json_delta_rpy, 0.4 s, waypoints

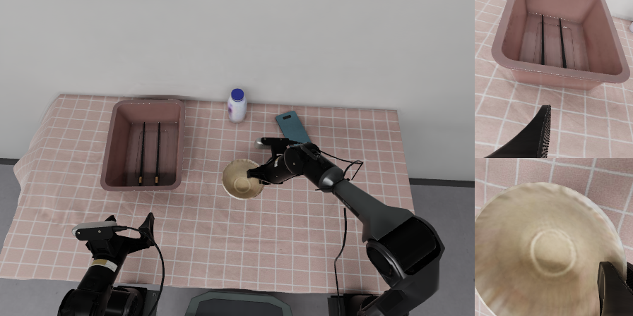R 329 -43 86, 9 30 -95, 16 -95 -28, 7. L 186 286 163, 84 -7 -54, 4 -98 19, 95. Camera 48 36 877, 40 0 -92, 3 -100 2

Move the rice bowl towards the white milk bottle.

{"right": {"position": {"x": -11.2, "y": 39.7, "z": -22.0}, "rotation": {"roll": -1.2, "pitch": 1.6, "yaw": -1.0}, "grip": 0.00}, "left": {"position": {"x": 60.0, "y": 1.9, "z": 30.0}, "rotation": {"roll": 4.2, "pitch": 10.9, "yaw": -0.5}, "grip": 0.85}}
